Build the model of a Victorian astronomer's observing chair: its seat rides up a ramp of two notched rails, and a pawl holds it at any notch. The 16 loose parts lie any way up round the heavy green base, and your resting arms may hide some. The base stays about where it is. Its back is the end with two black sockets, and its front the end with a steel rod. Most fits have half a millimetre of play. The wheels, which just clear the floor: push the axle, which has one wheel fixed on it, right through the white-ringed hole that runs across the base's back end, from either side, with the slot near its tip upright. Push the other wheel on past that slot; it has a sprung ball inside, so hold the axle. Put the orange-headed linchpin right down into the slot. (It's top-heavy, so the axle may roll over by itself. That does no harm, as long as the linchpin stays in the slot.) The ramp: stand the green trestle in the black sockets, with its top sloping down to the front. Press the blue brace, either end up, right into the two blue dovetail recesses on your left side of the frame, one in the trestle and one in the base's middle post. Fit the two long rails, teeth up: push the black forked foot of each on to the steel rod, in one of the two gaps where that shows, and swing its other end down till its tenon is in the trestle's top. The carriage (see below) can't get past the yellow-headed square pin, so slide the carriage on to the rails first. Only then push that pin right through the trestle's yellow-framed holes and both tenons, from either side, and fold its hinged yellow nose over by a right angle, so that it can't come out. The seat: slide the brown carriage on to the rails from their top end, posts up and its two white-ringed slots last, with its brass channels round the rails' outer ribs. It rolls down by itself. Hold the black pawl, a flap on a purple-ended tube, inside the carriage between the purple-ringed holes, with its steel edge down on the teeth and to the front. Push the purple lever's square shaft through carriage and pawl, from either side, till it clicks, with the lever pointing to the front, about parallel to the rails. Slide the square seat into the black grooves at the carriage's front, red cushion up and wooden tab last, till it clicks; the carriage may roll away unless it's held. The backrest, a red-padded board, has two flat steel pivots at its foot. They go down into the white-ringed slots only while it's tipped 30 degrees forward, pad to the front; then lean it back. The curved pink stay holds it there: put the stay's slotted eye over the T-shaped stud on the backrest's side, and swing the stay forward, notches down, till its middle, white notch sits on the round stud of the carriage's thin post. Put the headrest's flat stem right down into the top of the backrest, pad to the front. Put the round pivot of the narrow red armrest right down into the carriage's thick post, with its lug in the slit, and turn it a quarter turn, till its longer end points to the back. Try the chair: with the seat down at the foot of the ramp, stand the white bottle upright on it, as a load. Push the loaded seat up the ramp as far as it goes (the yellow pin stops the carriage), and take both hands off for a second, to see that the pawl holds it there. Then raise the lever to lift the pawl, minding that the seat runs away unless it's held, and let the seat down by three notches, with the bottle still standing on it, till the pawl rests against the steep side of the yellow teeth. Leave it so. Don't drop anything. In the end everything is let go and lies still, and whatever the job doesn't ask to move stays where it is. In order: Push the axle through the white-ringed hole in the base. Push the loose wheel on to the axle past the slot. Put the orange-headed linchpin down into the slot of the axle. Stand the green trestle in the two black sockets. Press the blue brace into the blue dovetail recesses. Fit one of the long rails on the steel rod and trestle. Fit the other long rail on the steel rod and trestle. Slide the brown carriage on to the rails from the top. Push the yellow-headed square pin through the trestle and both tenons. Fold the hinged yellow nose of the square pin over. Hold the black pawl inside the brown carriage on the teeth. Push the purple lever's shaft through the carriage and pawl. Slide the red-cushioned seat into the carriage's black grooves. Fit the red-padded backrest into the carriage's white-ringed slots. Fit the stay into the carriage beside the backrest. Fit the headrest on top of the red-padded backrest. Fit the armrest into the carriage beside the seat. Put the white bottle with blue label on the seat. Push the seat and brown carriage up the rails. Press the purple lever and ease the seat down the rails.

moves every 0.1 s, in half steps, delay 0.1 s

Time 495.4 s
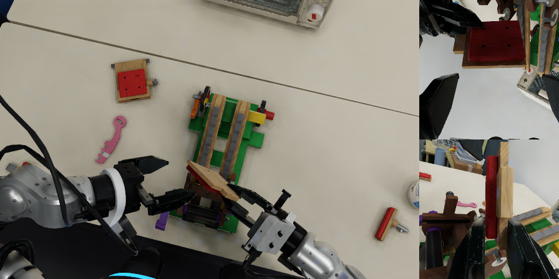C575 R503659272421509560555467577014e560634212 L488649275580552528444552564078e411643256

L501502496
L501502496
L501502496
L501504496
L501504496
L501504496
L501504496
L501504496
L501504496
L501504496
L499504496
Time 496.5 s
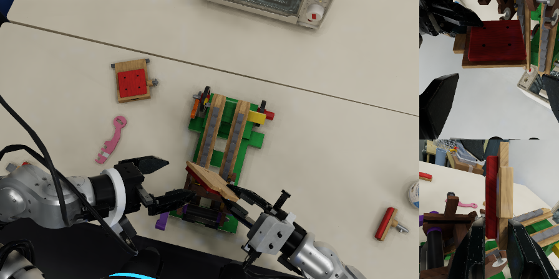C575 R502659272421508560555467577014e560634212 L488649274581552528444553564078e411643256

hold
hold
hold
hold
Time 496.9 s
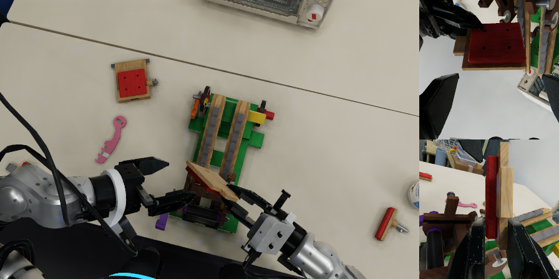C575 R502659272421508560555467577014e560635214 L488649274581553527444553564078e411643255

R488474538504510509490 L502462502509500486500
R478448575506522519490 L505424505517498474500
R476436596502530526490 L505404513521494465500
R482440594494534528490 L502402518522492460500
R486444581487532532490 L498422537518482463500
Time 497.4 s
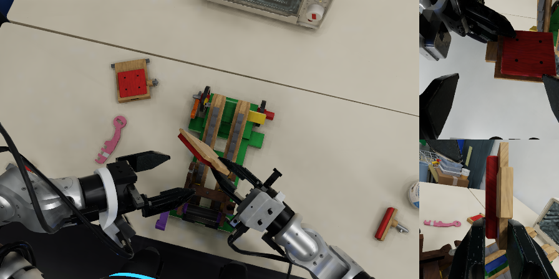C575 R498649286430496571569473567014e559638221 L489635275588535532453556569078e411643255

R487446571485530532490 L493440553515474466500
R494464544488520521490 L495464542509480477500
R493464532486514520490 L493492551509476484500
R491458531483514524490 L490510566509468486500
